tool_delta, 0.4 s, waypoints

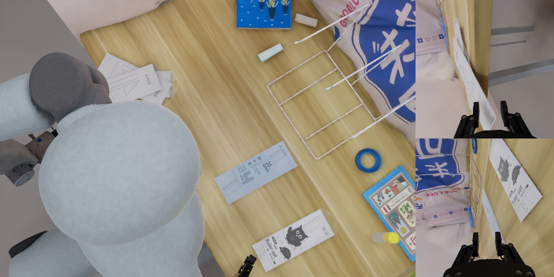R 103 1150 -123, 52 27 81, -15 96 -23, 26. L -321 1231 280, 67 36 65, -26 93 -25, 33. Camera 1235, 0 99 16, 100 0 0

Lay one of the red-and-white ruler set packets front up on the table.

R500500500500500500501 L508440502515501495467
